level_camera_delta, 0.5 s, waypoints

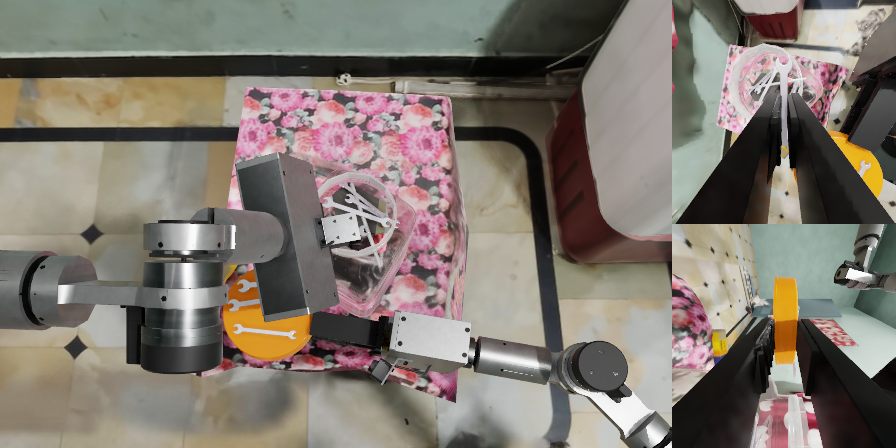R -34 700 100, -98 2 18, -1 -100 1, 19. L -22 627 190, 29 92 27, 19 22 -96, 5. Camera 917, -3 95 31, 100 3 0

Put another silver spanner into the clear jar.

R500500500500500500481 L533541555521505481497
